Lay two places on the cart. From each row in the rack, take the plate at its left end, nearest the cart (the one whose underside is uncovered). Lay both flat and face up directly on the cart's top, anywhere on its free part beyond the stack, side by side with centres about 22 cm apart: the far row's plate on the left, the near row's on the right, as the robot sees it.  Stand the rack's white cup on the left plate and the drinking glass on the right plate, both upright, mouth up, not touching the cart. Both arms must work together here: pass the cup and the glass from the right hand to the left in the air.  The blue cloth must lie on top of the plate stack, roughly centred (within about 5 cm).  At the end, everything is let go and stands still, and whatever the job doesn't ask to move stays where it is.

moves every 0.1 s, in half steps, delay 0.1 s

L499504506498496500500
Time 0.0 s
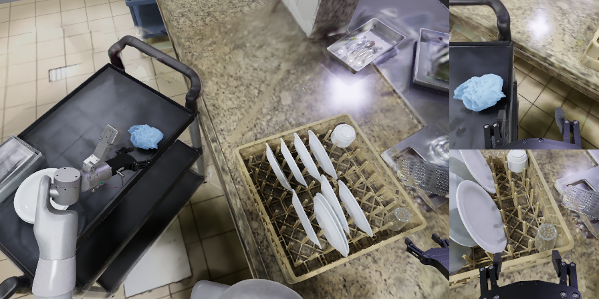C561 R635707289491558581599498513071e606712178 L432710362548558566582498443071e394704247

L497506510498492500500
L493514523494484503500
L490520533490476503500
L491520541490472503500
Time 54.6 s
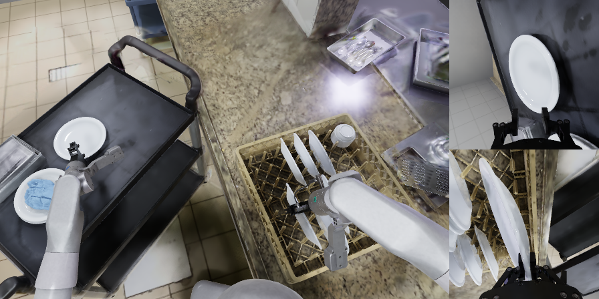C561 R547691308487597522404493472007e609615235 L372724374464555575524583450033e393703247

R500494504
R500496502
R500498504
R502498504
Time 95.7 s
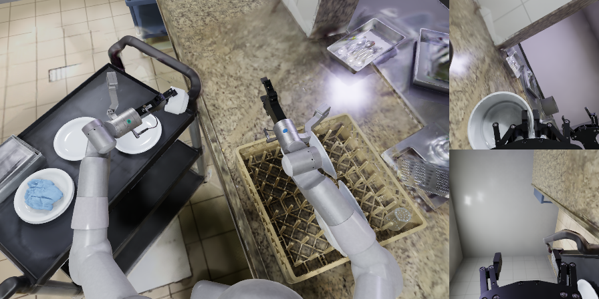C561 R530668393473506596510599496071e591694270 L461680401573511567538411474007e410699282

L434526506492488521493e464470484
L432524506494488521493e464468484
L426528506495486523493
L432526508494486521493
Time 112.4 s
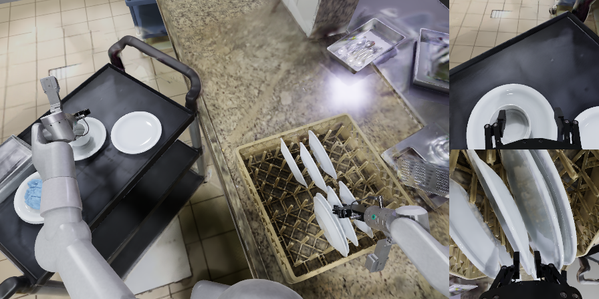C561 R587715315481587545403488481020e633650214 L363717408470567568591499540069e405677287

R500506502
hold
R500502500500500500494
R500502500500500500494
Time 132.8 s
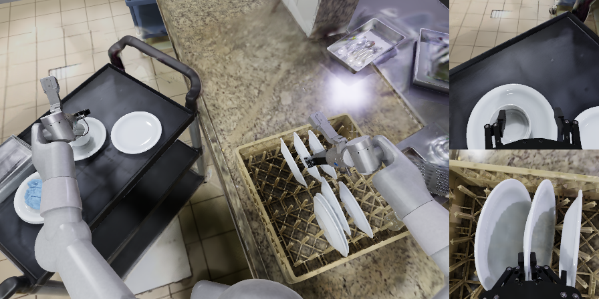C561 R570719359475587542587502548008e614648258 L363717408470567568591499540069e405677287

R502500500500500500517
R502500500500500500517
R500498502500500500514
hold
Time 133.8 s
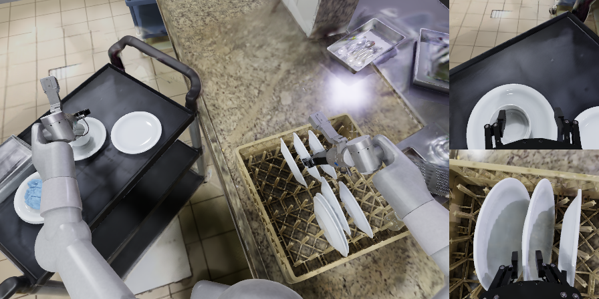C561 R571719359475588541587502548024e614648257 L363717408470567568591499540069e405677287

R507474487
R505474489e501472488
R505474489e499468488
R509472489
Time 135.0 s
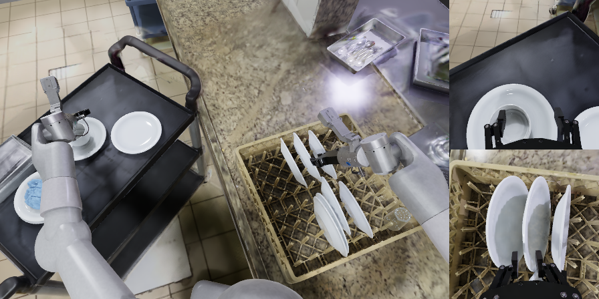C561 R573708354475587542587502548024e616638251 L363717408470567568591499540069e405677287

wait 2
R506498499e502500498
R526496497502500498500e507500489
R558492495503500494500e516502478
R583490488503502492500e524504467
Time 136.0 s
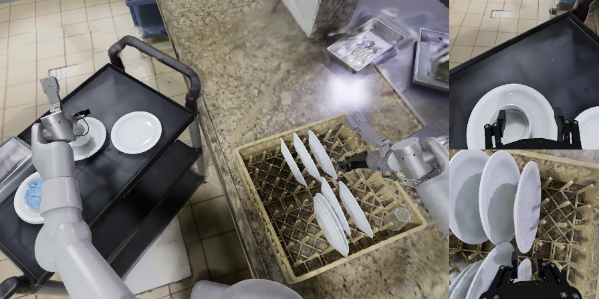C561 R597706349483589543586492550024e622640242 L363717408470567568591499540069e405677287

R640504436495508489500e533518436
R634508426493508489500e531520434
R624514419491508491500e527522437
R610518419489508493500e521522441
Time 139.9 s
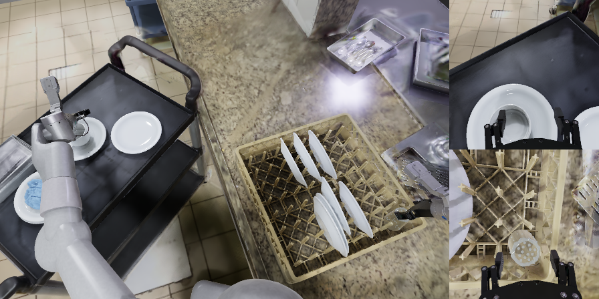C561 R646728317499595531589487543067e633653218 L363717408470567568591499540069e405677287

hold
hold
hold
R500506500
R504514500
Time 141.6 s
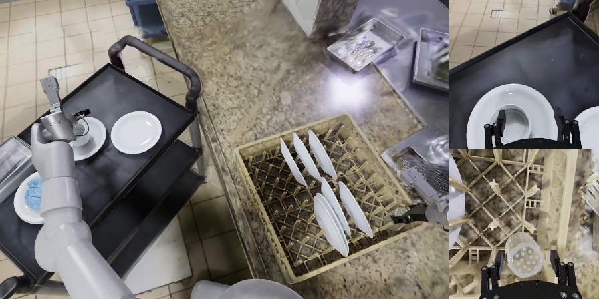C561 R647737316498595532589487544067e633655219 L363717408470567568591499540069e405677287

R504512496
R504512498
R502512496
R502512496
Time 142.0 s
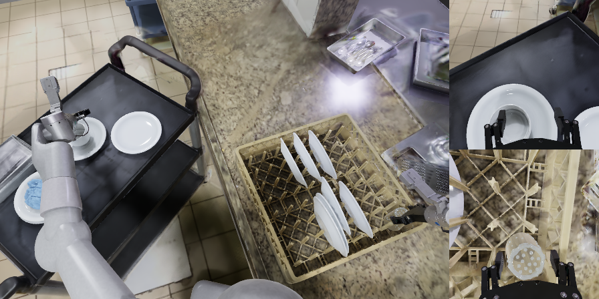C561 R647739316498595532589487544067e633655219 L363717408470567568591499540069e405677287

R502512498
R502512498
R504512496
R504512498
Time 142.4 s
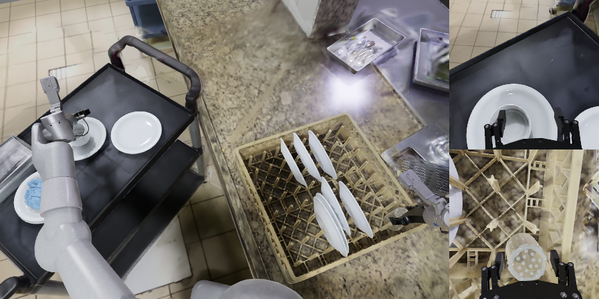C561 R647740316498595532589487544067e633656219 L363717408470567568591499540069e405677287

R502508498
R502504498
R502502498500500498460
R502502498500500498460
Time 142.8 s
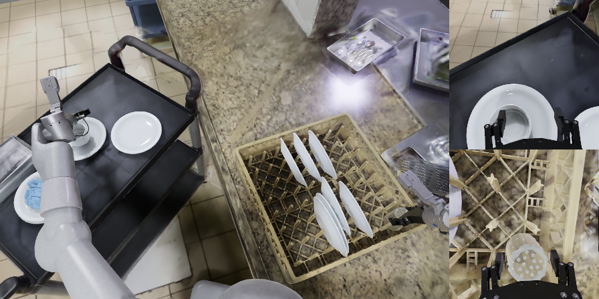C561 R648741316498595532589487544061e633656219 L363717408470567568591499540069e405677287

R500502498498500500460
R502502498498500500460
R502502498500500500460
R500502498500500500460
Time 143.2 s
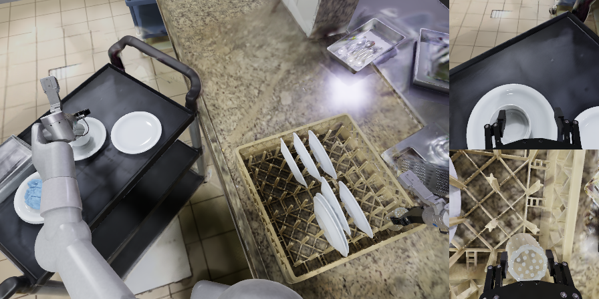C561 R648741316498595532589487544053e633656220 L363717408470567568591499540069e405677287

hold
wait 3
R498468504e498492500
R495394513e496472498
R493322525e493456495
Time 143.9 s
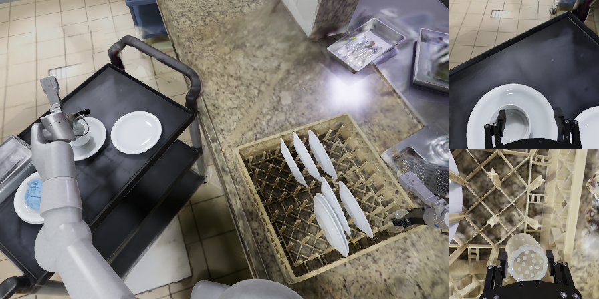C561 R648738314498596529589489544053e633655219 L363717408470567568591499540069e405677287

R493330529508500497490e493458495
R497404523510500499490e496478496
R497464512506500499490
R501490506
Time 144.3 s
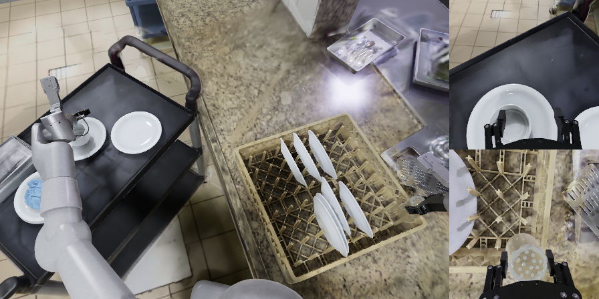C561 R646716317498595530589488544053e632649219 L363717408470567568591499540069e405677287

R501492506
R499492506
R499492506
R498492504
R498492504
R500496502
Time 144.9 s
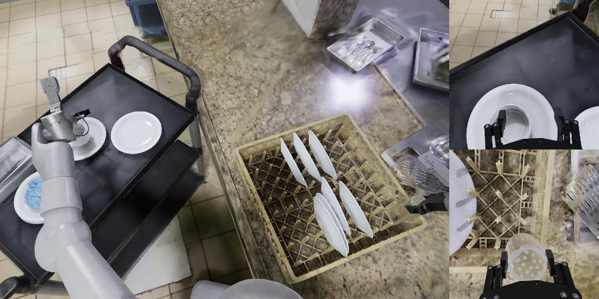C561 R647715317499595531589487543053e632649218 L363717408470567568591499540069e405677287

hold
hold
R504498504502498496490e500498502
R516496514502496486490e499496508
R529492527503492473490e496492519
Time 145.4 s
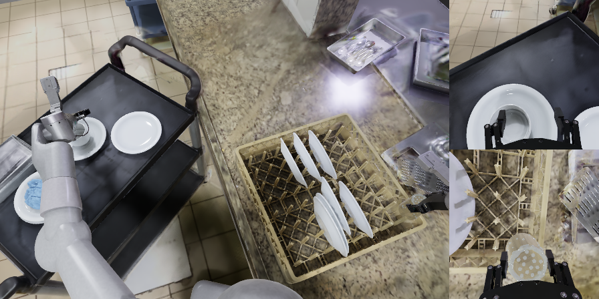C561 R648714318501595532588484544053e632648219 L363717408470567568591499540069e405677287

R537484544503486459490e493486527
R543472561506480447490e490482535
R540452582509472437490e487480542
R530432601512466430490e483478548
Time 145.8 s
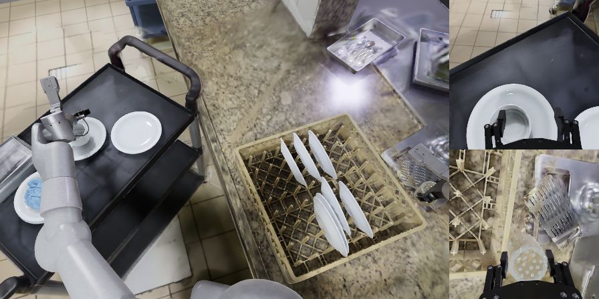C561 R657708329528588538573455551053e630646224 L363717408470567568591499540069e405677287

R504410624518460426490e478476553
R472390642521454419490e474476557
R427378653523446417490e469476562
R373374657525438419490e465478562
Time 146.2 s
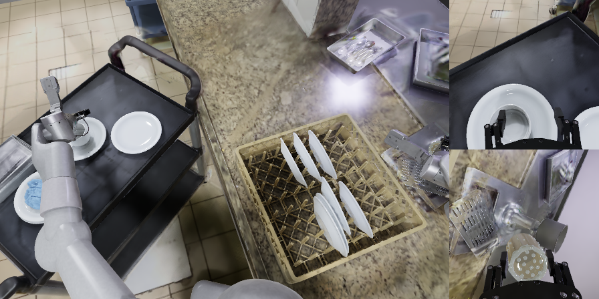C561 R658686355555556562519419555053e626641234 L363717408470567568591499540069e405677287

R320374653527430420490e461478563
R268388637528424424490e457482563
R224410608528418426490e455484562
R190440572527416433460e452488560
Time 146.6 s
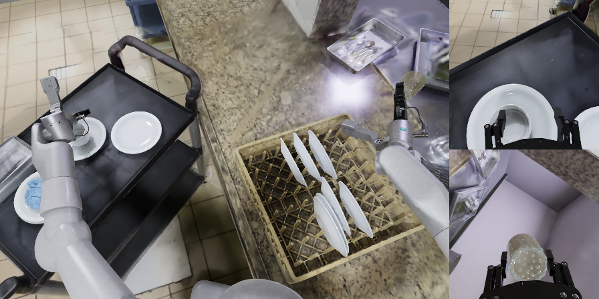C561 R619659385534510594447419527052e618637247 L363717408470567568591499540069e405677287

R175472531523414439460e450490558
R173504491520414443460e448492554
R191528453518416448490e449494550
R217554422515420454490e451498544
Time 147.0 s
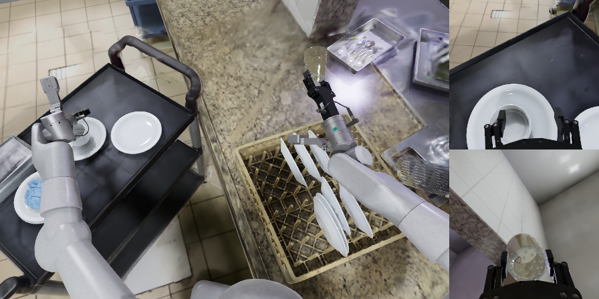C561 R554652389472489595418451470052e608635257 L363717408470567568591499540069e405677287

R255570403510426461490e454500539
R295576395506434465490e457502533
R337572396507444471490e463502528
R379562407503456477490e470502522
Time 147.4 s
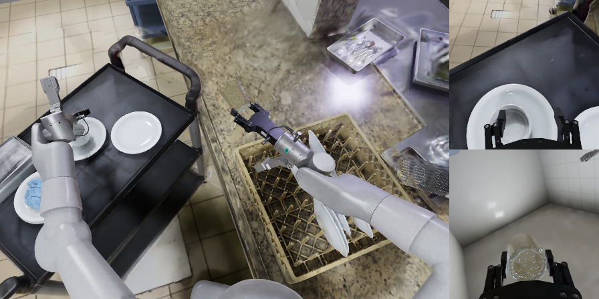C561 R507663369426497568435477428052e600634264 L363717408470567568591499540069e405677287

R417552429502468484490e480502514
R455532459501480490490e487502510
R484516484500492496490e494502505
R500506498
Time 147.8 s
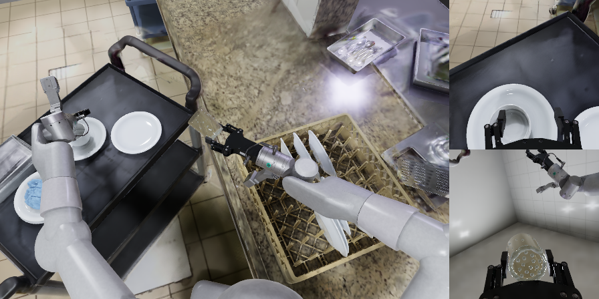C561 R491671356414504551449485415052e596634267 L363717408470567568591499540069e405677287

R502504502
R502504502
R502504502
R502504502
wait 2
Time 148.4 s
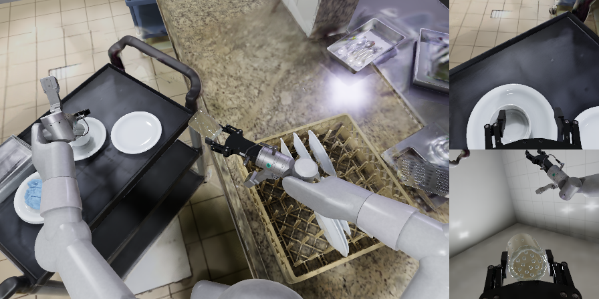C561 R491672356414504551449485415052e596634267 L363717408470567568591499540069e405677287

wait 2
L517506504502504496500e500504500
L560516513504514483500e497512494
L619528521509528469500e492524485
L671528517513540456500e487536475
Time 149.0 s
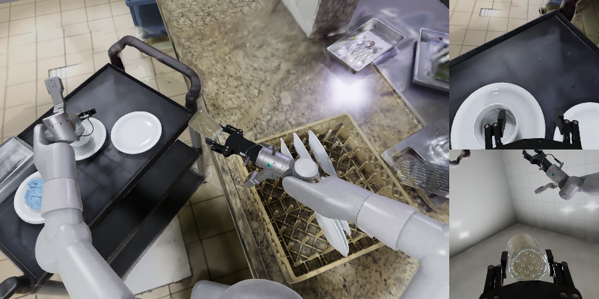C561 R491672356414504551449485415052e596635267 L372719410482568571594490534069e405679286

L709516498516548444500e482544466
L734490473519554435500e479544458
L741456442520558429500e476542452
L731422407520560427500e476540448
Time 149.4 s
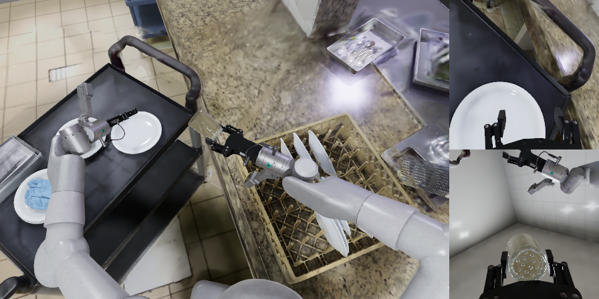C561 R491672356414504551449485415052e596635267 L418717408537553576585448496069e401686279

L705394378520560427500e476534444
L673376357518556427500e476526444
L632370350514552432500e478518446
L594374354513546440500e480512452
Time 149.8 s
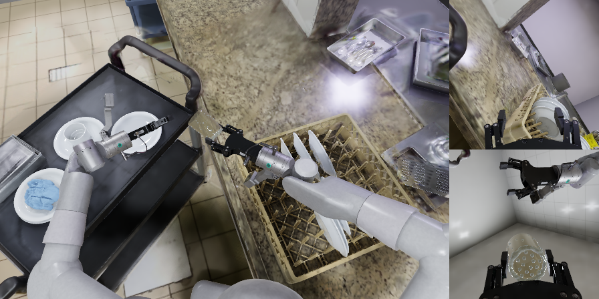C561 R491672356414504551449485415052e596635267 L458693383583509555536416459069e396693269

L562392372510536450500e483508460
L539420401506526463500e486504467
L519454441504516479500e492500481
L507484477501506494500e497500494
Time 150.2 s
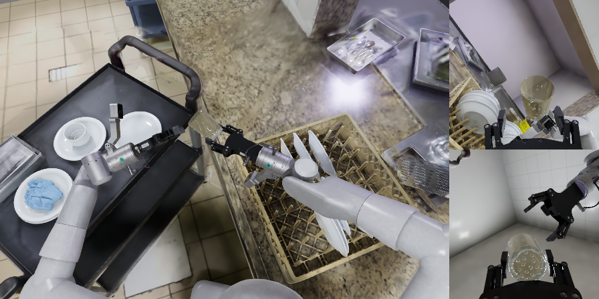C561 R491672356414504551449485415052e596635267 L470672360591477533497414449069e393694262

L501496494
hold
hold
hold
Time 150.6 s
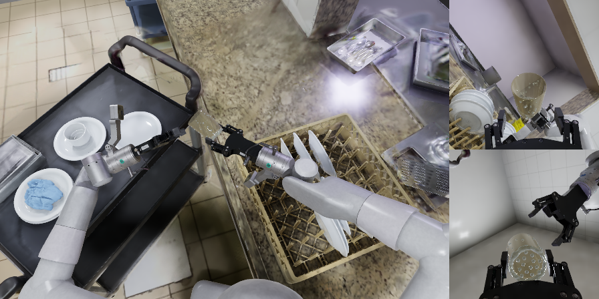C561 R491672356414504551449485415052e596635267 L471671358591475532495414449069e393694261

hold
L506500501
L510498503
L523494505500502498500
L533492506
L541488507
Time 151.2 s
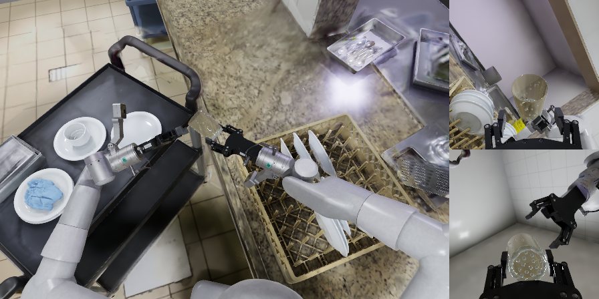C561 R491672356414504551449485415052e596635267 L473670359592476532495414449069e394695262

L543486509
L529490507500502498500
L523490505
L523492507
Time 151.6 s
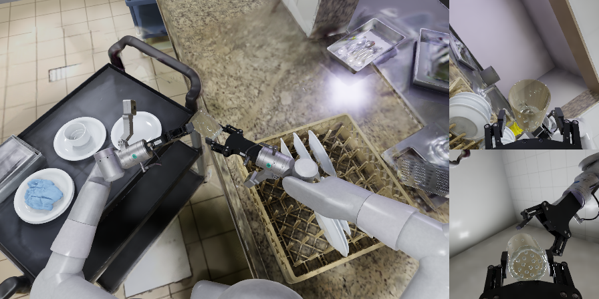C561 R491672356414504551449485415052e596635267 L480668361592475531494414449069e397698266

L523494507
L521494506
L517494506
L515494504
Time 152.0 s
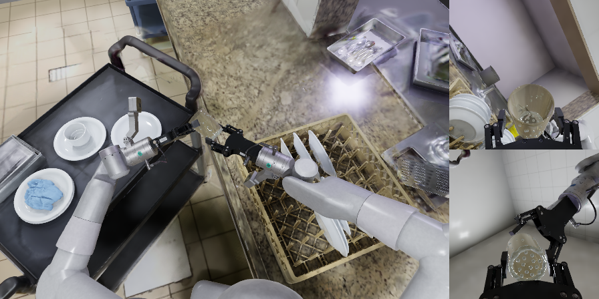C561 R491672356414504551449485415052e596635267 L484667362592475531494414449069e399699268

L515494504
L515496504
L515496504
L508496503
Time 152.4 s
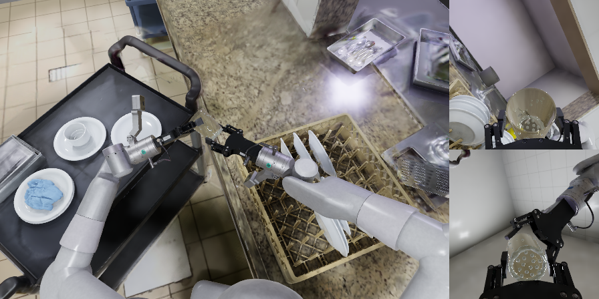C561 R491672356414504551449485415052e596635267 L486667363592475531494414449069e400699269

L504498502
L502500502500500500460
L502500502500500500460
L500500500500500498460
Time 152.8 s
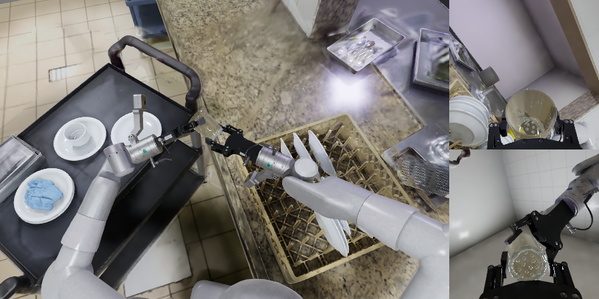C561 R491672356414504551449485415052e596635267 L487666363592475531494414449058e401700270

L500500500500500498460
L502500500500500500460
L502500500500500500460
hold
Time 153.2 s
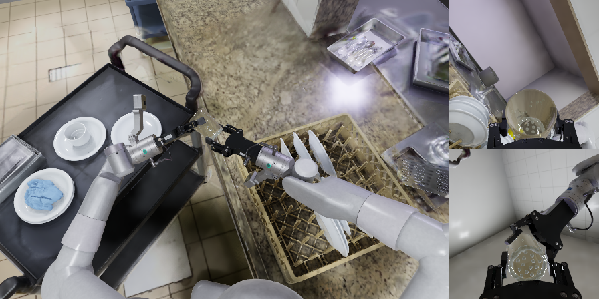C561 R491672357414504551449485415052e596635267 L487666363592475531494414449058e401700270

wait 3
R500500498500500500520
R500500498500500500520
R500500498500500500518
R500498500500500500505
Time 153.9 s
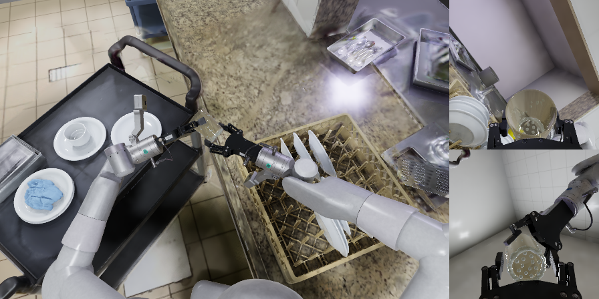C561 R491672356414504551449485415068e596635267 L487666363592475531494414449058e401700270

hold
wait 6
L491496507
L483492514
L467488528
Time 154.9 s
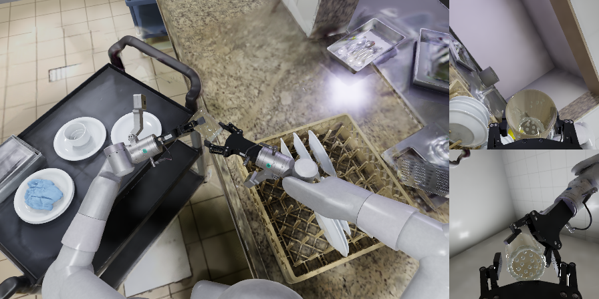C561 R491672356414504551449485415070e596634267 L486666364592475531494414449058e401699270

L456488537500498504490
L448504542501490512490
L446518538504484520490
L444534535505480526490
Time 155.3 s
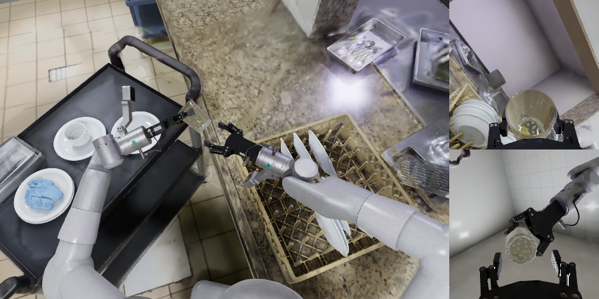C561 R491672356414504551449485415070e596634267 L478666371592480535501414449058e401696273

L443538533505478528490e469466479
L462528520502484518490e476474485
L464530520502486520490
L457538525503482526490
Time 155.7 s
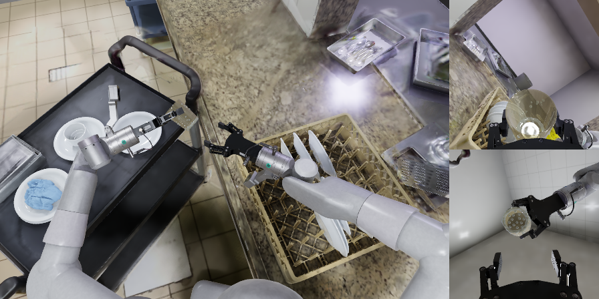C561 R491672356414504551449485415070e596634267 L469673376588494546521418448058e396691270

L462528520502486520490
L464528520502486518490
L455536527505482524490
L464530520502486520490
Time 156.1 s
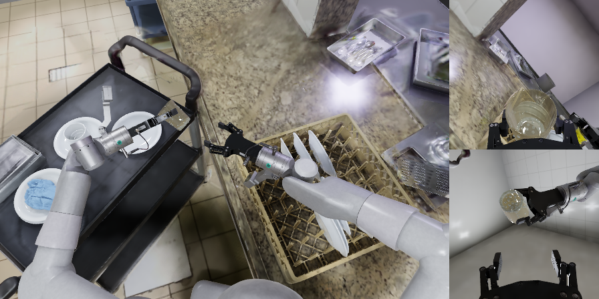C561 R491672356414504551449485415070e596634267 L461679381583506556540423449058e394689268

L466530518502486518490
L457538525503480524490
L464530518502486520490
L466528518502488520490
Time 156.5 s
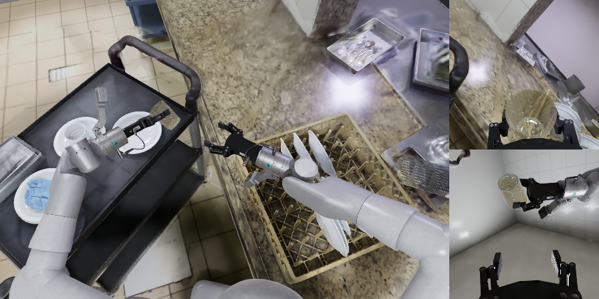C561 R491672356414504551449485415070e596634267 L453686386574516566556432454058e392687265

L455536527503482524490
L462526520502486518490
L466528518504486518490
L453538528505480526490
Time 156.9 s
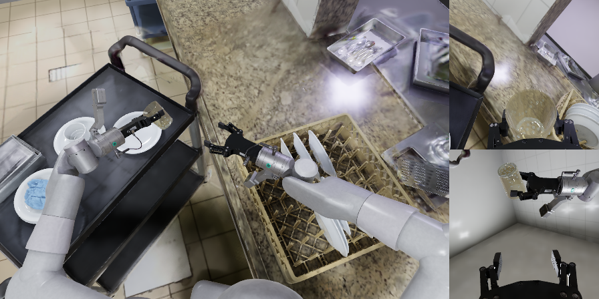C561 R491672356414504551449485415070e596634267 L445692391564524573569441459058e391686265

L466530518502486518490
L466526518502486518490
L453536526503482526490
L466528518502488518490
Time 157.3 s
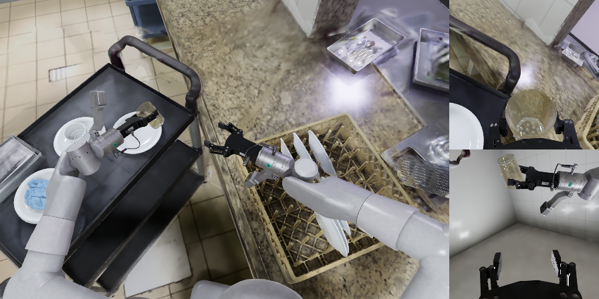C561 R491672356414504551449485415070e596634267 L437698395550531581582454467058e391685264

L466526520502486518490
L453536528505480524490
L468528520502486518490
L468530520502486518490
